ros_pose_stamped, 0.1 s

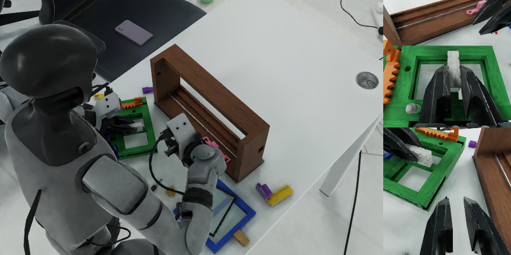R 241 -12 64, 12 85 -51, 99 -14 0, 16. L 196 76 70, 71 -47 -52, -54 -84 1, 13. Camera -168 -475 1054, 40 38 -84, 69 -72 0
right_pose: {position: {x: 0.2411, y: -0.0118, z: 0.0642}, orientation: {x: -0.656, y: -0.570, z: -0.374, w: 0.324}}
right_gripper: {position: 0.0157}
left_pose: {position: {x: 0.1964, y: 0.0764, z: 0.0703}, orientation: {x: 0.837, y: -0.244, z: 0.468, w: 0.145}}
left_gripper: {position: 0.0126}

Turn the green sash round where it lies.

right_pose: {position: {x: 0.2412, y: -0.0116, z: 0.0643}, orientation: {x: -0.656, y: -0.570, z: -0.374, w: 0.324}}
right_gripper: {position: 0.0158}
left_pose: {position: {x: 0.2007, y: 0.0750, z: 0.0693}, orientation: {x: 0.850, y: -0.181, z: 0.484, w: 0.108}}
left_gripper: {position: 0.0000}
